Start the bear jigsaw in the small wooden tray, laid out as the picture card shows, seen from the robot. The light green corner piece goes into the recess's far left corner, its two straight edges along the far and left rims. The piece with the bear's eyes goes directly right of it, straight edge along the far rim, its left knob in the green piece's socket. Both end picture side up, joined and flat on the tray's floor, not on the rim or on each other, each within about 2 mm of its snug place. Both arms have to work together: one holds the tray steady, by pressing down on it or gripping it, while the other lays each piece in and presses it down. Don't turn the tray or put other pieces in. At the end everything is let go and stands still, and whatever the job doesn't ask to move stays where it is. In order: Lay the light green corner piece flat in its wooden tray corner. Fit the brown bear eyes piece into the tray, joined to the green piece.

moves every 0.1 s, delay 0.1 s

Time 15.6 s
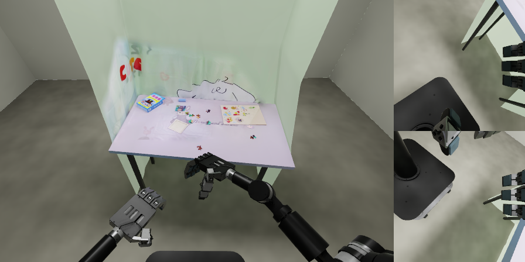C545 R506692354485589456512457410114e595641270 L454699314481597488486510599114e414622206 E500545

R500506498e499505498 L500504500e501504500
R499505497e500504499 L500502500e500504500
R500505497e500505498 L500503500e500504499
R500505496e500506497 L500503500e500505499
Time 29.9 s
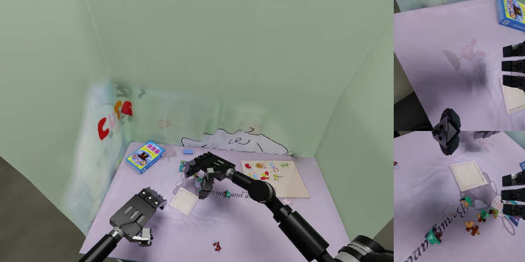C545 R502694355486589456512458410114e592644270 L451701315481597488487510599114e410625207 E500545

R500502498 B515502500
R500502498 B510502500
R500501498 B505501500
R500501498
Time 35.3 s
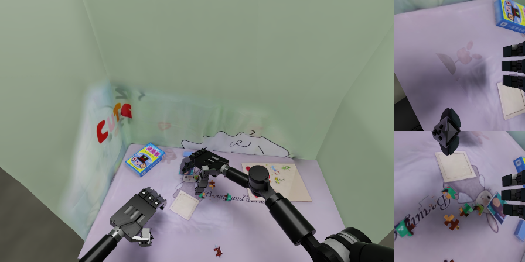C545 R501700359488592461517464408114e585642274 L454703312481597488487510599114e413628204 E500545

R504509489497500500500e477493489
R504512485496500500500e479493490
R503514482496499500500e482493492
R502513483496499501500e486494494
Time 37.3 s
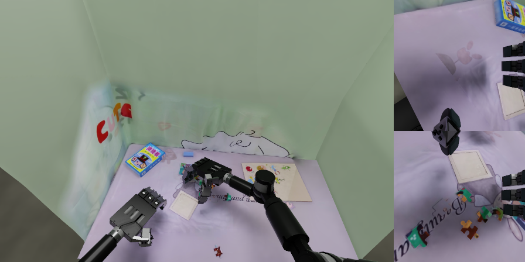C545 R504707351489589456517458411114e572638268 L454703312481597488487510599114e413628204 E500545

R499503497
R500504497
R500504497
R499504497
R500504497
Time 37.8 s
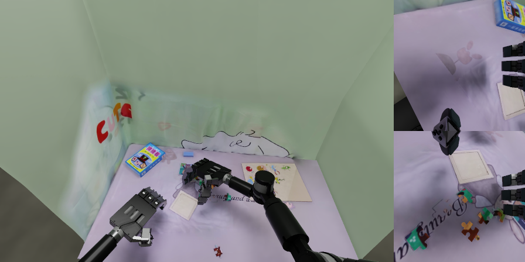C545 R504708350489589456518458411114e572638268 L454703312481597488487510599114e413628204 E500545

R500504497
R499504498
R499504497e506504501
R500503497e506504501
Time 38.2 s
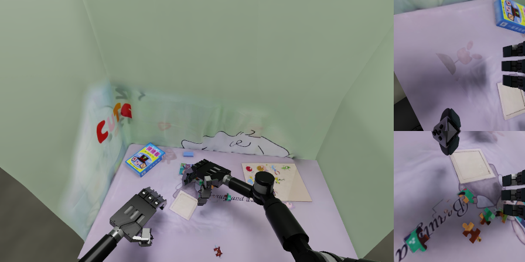C545 R504709350489589456518458411114e573638268 L454703312481597488487510599114e413628204 E500545

R501503498
R500502498
R500502498
R500502498
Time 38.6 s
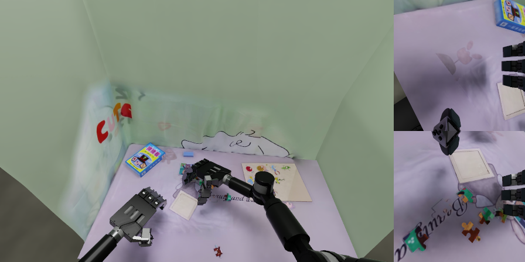C545 R504709350489589456518458411114e574638269 L454703312481597488487510599114e413628204 E500545

R499501498
R499501497
R500502497
R500502498
R500502498
R500502497
R499501497
R499501498
R499502498
R500503498
R500503497
R499502497
R500502498
R500502497
R500502497
R500502498
R499501498
R499502497
R500502497
R500502498
R500502498
R499501498
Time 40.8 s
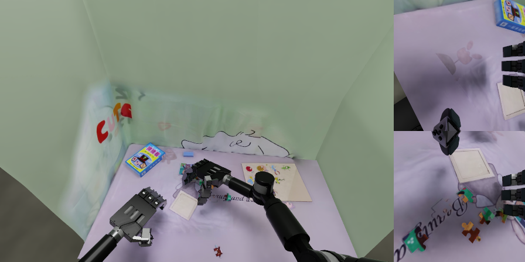C545 R504709350489589456518458411114e574638269 L454703312481597488487510599114e413628204 E500545

R499502497
R500502497
R500502498
R500503498
R498503495499499500500
R496502493
R495501492499498500500
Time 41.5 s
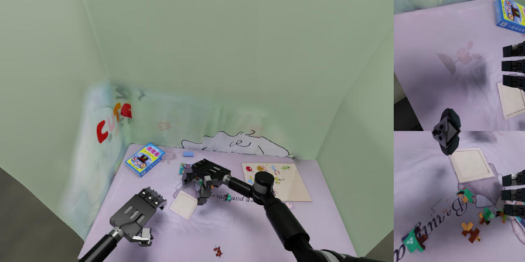C545 R503709350489589456518458411114e574638269 L454703312481597488487510599114e413628204 E500545

R495502491
R497502488500498500500
R500501484500497500500
R501502488
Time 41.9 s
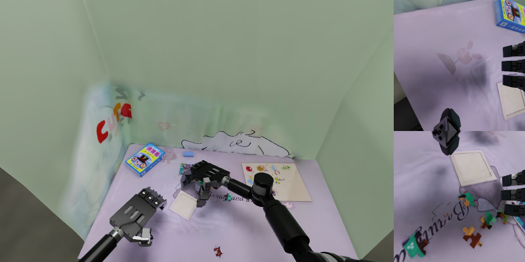C545 R502710347490589456519458411114e574639267 L454703312481597488487510599114e413628204 E500545

R501503488499497500500e507505494
R501502486499497500500e508506493
R502502489
R502502490500498500500
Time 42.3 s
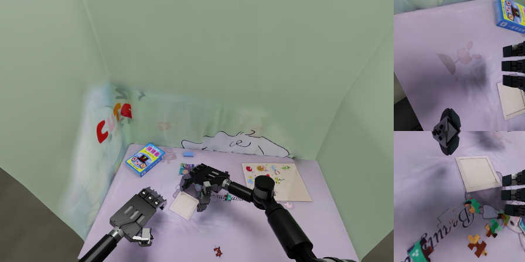C545 R502709343491589455523458412114e576640265 L454703312481597488487510599114e413628204 E500545

R501502488500497500500
R501502488
R501502489499498500500
R501502489
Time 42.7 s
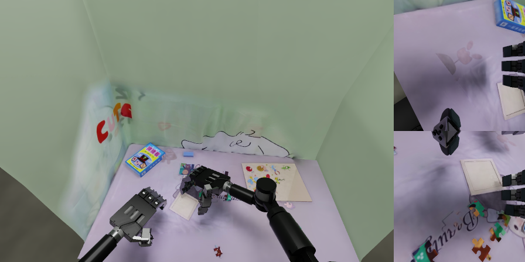C545 R503710340492589455525458413114e577641262 L454703312481597488487510599114e413628204 E500545

R501502490500498500500
R501502491
R501501491499498500500
R501502491
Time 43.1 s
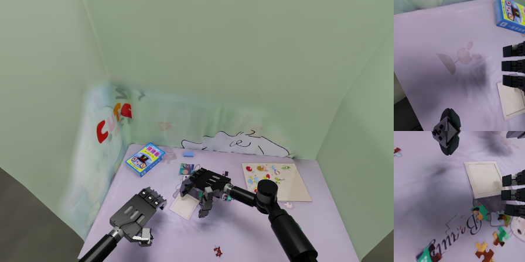C545 R504710336493589455527458413114e577641260 L454703312481597488487510599114e413628204 E500545

R500502492
R500502493500498500500e507504497
R501502494e508504498
R502502494
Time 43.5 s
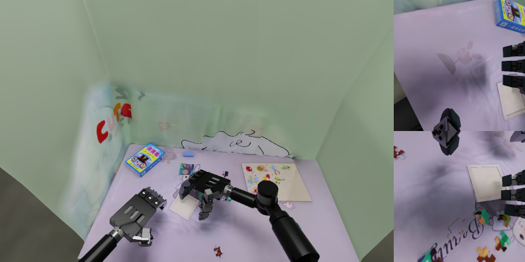C545 R503710334494589455529458414114e579642259 L454703312481597488487510599114e413628204 E500545

R500502494
R500502495
R500501495499499500500
R501502495
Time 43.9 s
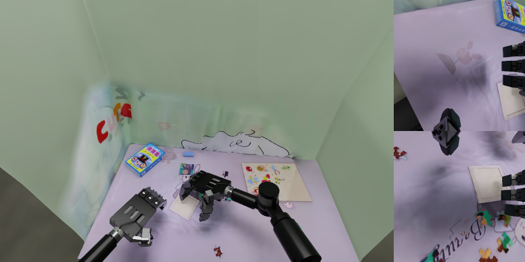C545 R504710333494589455529458414114e580642258 L454703312481597488487510599114e413628204 E500545

R501502495
R500501495500499500500
R500502495
R500502494
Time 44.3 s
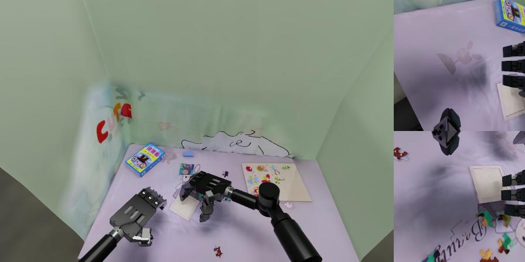C545 R504710332495589455529458414114e580642258 L454703312481597488487510599114e413628204 E500545

R500501494499499500500
R501502494
R501502495
R500502495500499500500
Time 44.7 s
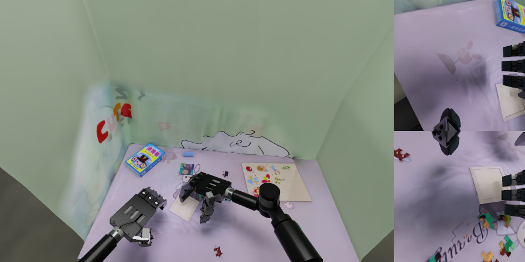C545 R504709331495589454530458414114e580642257 L454703312481597488487510599114e413628204 E500545

R500502496
R500502497
R500501497
R500501497
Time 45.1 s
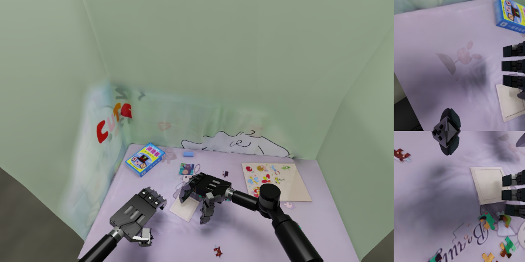C545 R504710330495589455531458415114e580643257 L454703312481597488487510599114e413628204 E500545

R500502497
R500502498
R500502498
R500501498
R500501497
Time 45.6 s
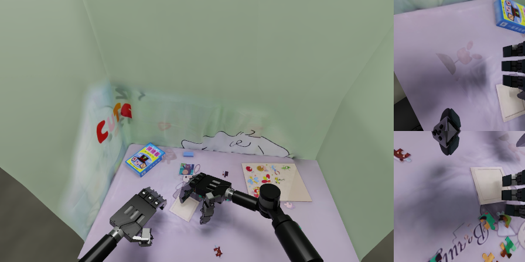C545 R504710330495589455531458415114e580643257 L454703312481597488487510599114e413628204 E500545

R500502497
R500502498
R500501498
R500501497
R500498497
R499494498
R503496502498498500500
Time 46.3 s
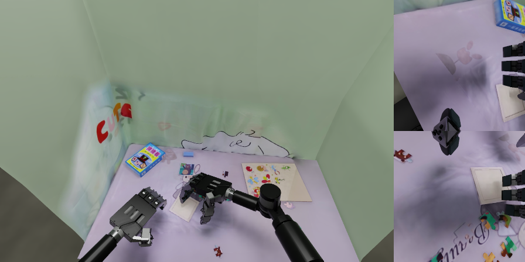C545 R505709330495589454530458415114e580643257 L454703312481597488487510599114e413628204 E500545

R505498505497496501500
R506499507497496501500
R505499507497497501500
R504499506498497501500
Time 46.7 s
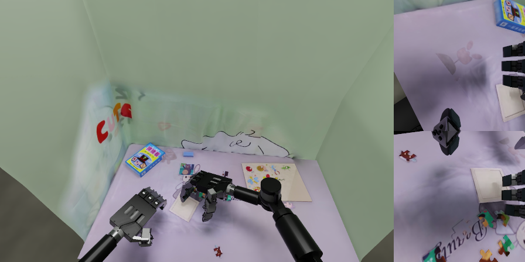C545 R506708332497587451534455417114e581643261 L454703312481597488487510599114e413628204 E500545

R504499504498497501500
R503499504498498501500
R503500504498498501500
R503500503498498501500
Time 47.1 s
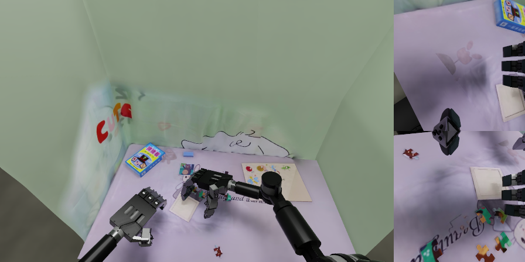C545 R508707335497586449538453420114e583642267 L454703312481597488487510599114e413628204 E500545

R503500502498498501500
R502500502
R502500502498498501500
R502500501
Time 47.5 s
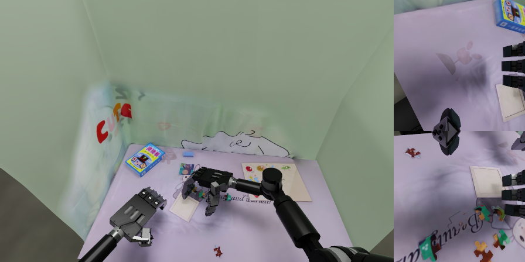C545 R509706336497585447541452422114e584642271 L454703312481597488487510599114e413628204 E500545

R502500501
R501501500499499500500
R501501500
R502501500499499501500
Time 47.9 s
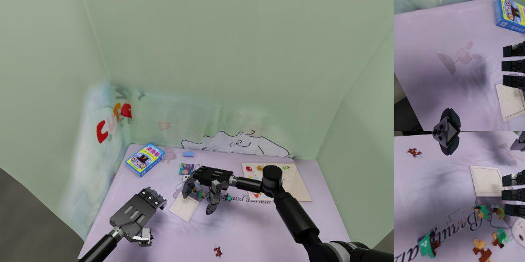C545 R509706338497584446542452423114e584641274 L454703312481597488487510599114e413628204 E500545

R502501500499498501500
R501501500
R501500501499499500500
hold
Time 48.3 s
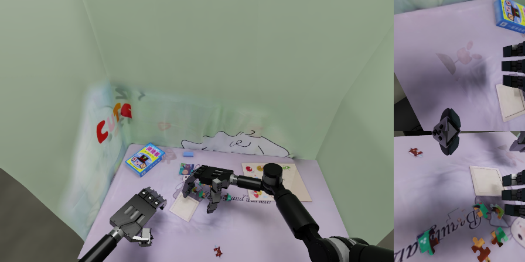C545 R510706338497583445544451424114e585641276 L454703312481597488487510599114e413628204 E500545

R501502499
R500504498
R500504498
R500503497
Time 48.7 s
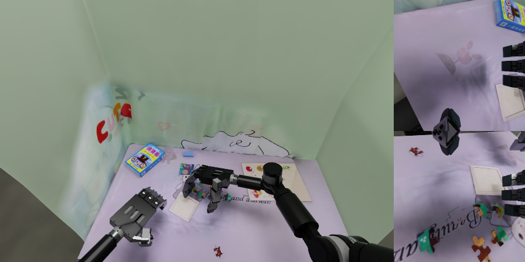C545 R510706339498583444544451425114e585641277 L454703312481597488487510599114e413628204 E500545

R500502498
R500502498
R500502498
R500502498
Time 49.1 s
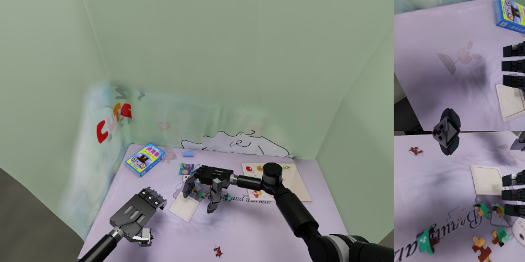C545 R510706339498583444544451425114e585640278 L454703312481597488487510599114e413628204 E500545

R500501497
R500501497
R500502497
R500502498
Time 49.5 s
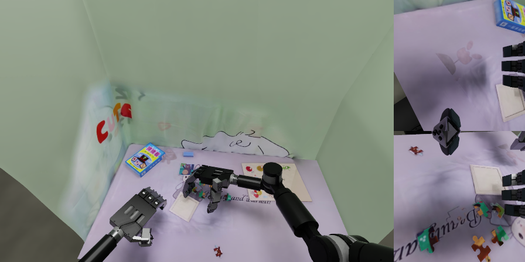C545 R510706339498583445544451425114e585640278 L454703312481597488487510599114e413628204 E500545

R500501498
R499501498
R500502498
R500501497
R500501497
R500502497
R500502498
R499501498
R499501497
R500502497
R500503497
R500504497
R500503498
R500502498
R500502497
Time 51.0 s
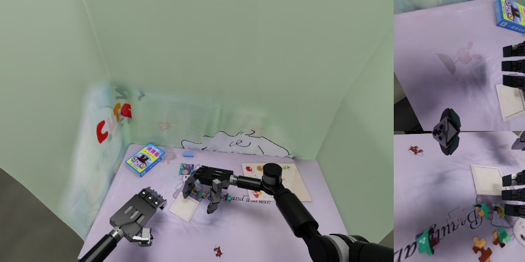C545 R510707338498583445544451425114e585640278 L454703312481597488487510599114e413628204 E500545

R500502497
R500501498
R500501498
R500501498
R500502498
R500502497
R500501497
R500501498
R500502498
R499502498
R499501497
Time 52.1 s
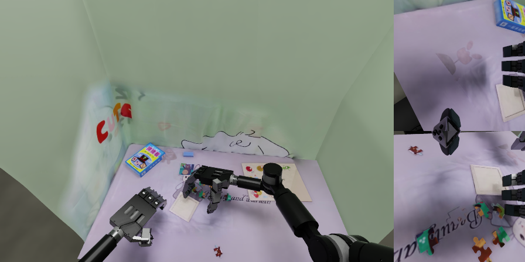C545 R510707339497583445544451425114e585640278 L454703312481597488487510599114e413628204 E500545

R500501497
R500502497
R500502498
R500502498
R500502498
R500502497
R500502498
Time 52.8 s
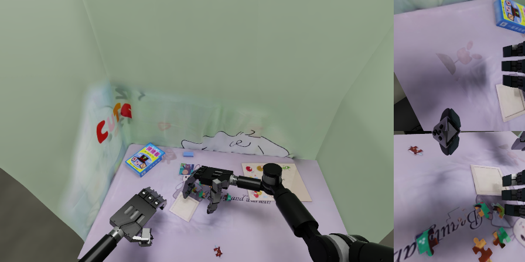C545 R510707338497583444544451425114e585640278 L454703312481597488487510599114e413628204 E500545

R500501500
hold
R499502498
R499502497
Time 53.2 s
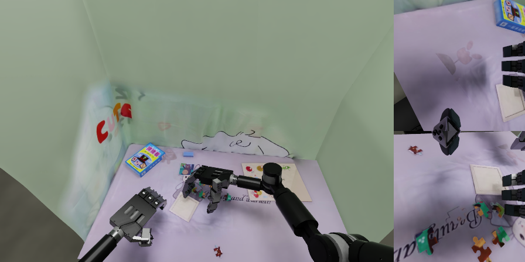C545 R510707339497583444544451425114e585640279 L454703312481597488487510599114e413628204 E500545

R500501498
R500501498
R500501497
R500502497
R500502499
hold
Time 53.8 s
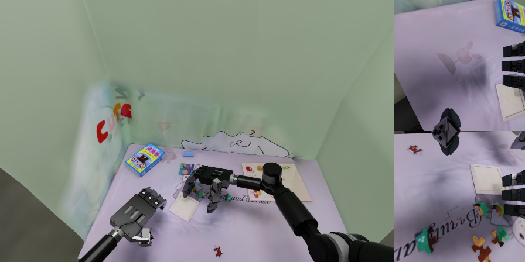C545 R510707339497583445544451425114e585640279 L454703312481597488487510599114e413628204 E500545

hold
R500501498
R500501498
hold
R500496499
R500492499
R502498501503500499500
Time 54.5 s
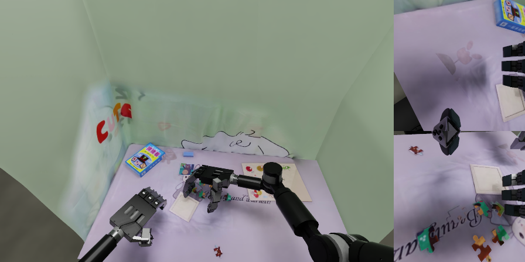C545 R511706339497583444544451425114e585640278 L454703312481597488487510599114e413628204 E500545

R504505503505500499500
R504506503506500499500
R503505502506501499500
R503505502505501499500
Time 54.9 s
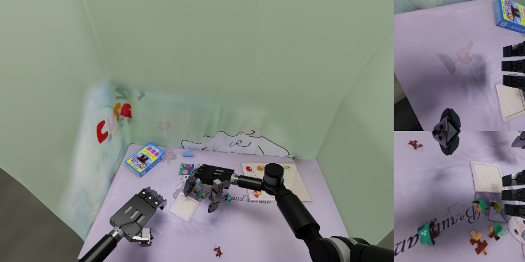C545 R512707340499587451543456421114e586641276 L454703312481597488487510599114e413628204 E500545

R502503501
R502503501503500499500
R502504501504500499500
R502504501503500499500
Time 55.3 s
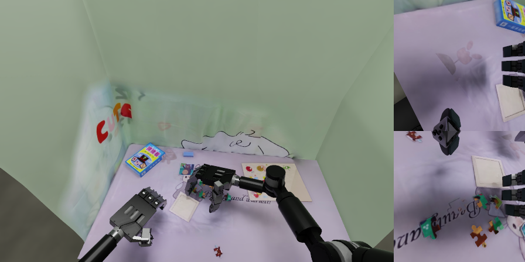C545 R513708341500590456542460419114e586642274 L454703312481597488487510599114e413628204 E500545

R502504501503500499500
R502503501503501500500
R501503501503501500500
R501503501
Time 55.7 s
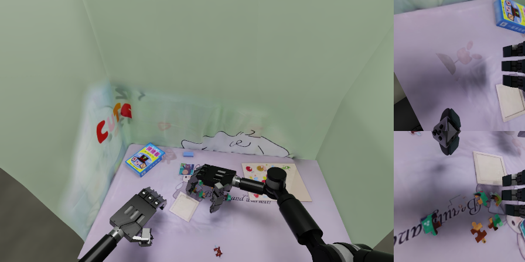C545 R514710342501592460541463417114e586642273 L454703312481597488487510599114e413628204 E500545

R501502501502500499500
R502502501
R502503500502500500500
R501503500503500500500
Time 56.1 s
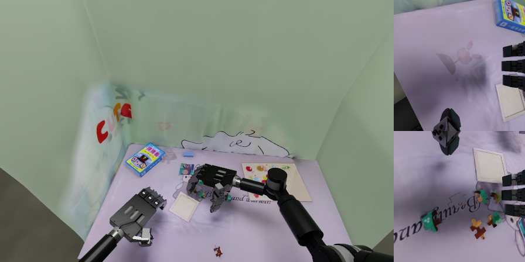C545 R514710343501593463541466415114e587642272 L454703312481597488487510599114e413628204 E500545

R500503500
R500503499
R500503500
R500503500
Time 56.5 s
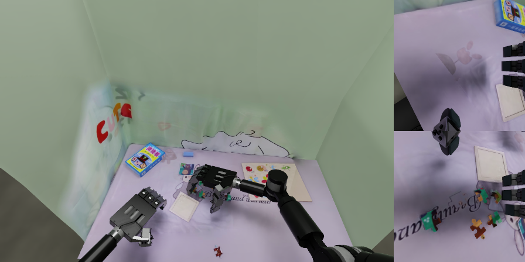C545 R514711342501594465541468415114e587643272 L454703312481597488487510599114e413628204 E500545

R500504499
R500503500
hold
hold
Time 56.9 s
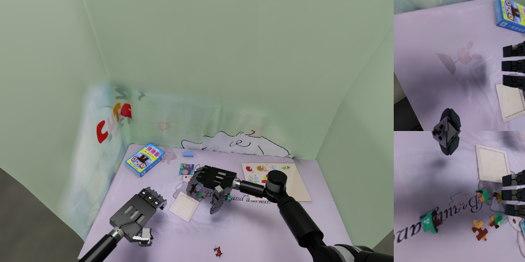C545 R514712342502594465541468415114e587642272 L454703312481597488487510599114e413628204 E500545

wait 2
R500500501
R500500502
hold
R499501502
R499501503
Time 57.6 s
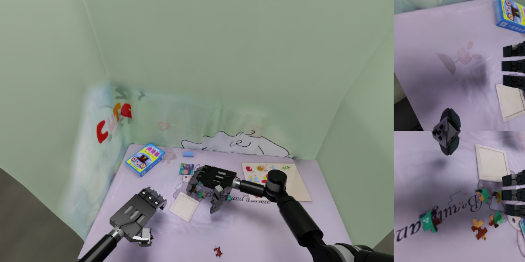C545 R514712343502594465541467415114e587642273 L454703312481597488487510599114e413628204 E500545

hold
R500502500
R500503500
hold
